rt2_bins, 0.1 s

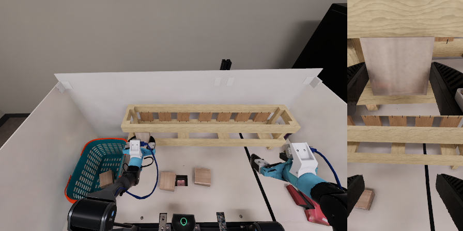R 203 -276 495, 79 4 -61, 4 -100 -1, 95. L 412 249 314, 98 -5 -21, -5 -100 -1, 77. Camera -49 71 1009, 67 1 -74, -1 -100 -2

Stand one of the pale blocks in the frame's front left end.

0 128 128 128 128 128 128 0 129 128 127 128 121 128 159
